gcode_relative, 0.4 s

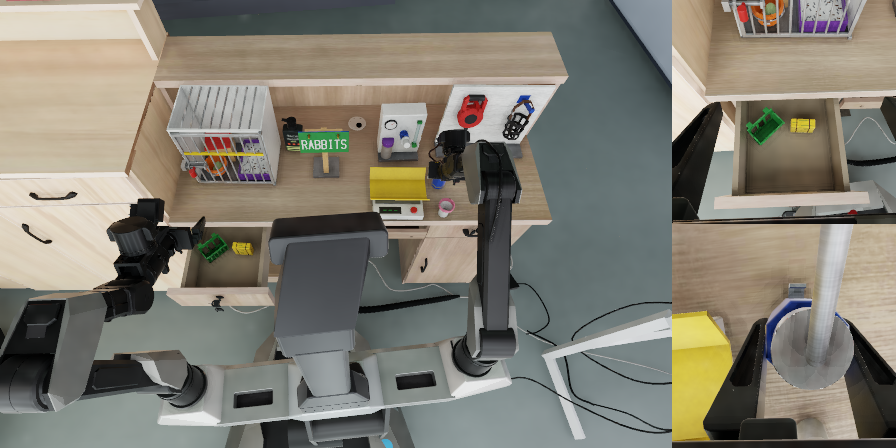R 512 -385 61, 49 -13 -86, -20 -98 3, 38. L 306 301 279, 87 -9 -49, -10 -100 0, 97. Camera -109 -16 997, 46 -3 -89, -10 -100 -2

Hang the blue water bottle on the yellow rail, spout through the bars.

T1 G91 G1 X-0.2 Y0.4 Z23.9 A0.0 B0.1 C0.0 S0.0
T2 G91 G1 X0.0 Y0.0 Z0.0 A0.0 B0.0 C0.0 S96.9
